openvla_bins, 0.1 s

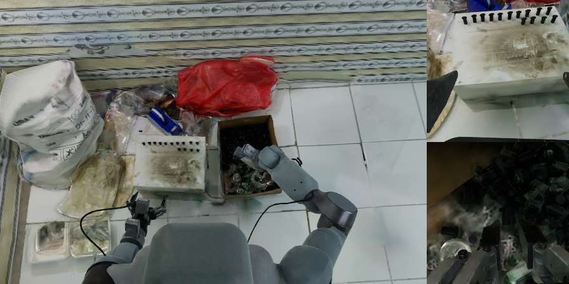R 109 95 1590, -37 11 92, 47 -83 29, 19. L -234 197 1321, 12 -56 82, 99 15 -5, 101. Camera 1552, 0 -33 -94

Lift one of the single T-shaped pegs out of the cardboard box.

127 129 130 128 128 128 46 128 128 128 128 128 128 255
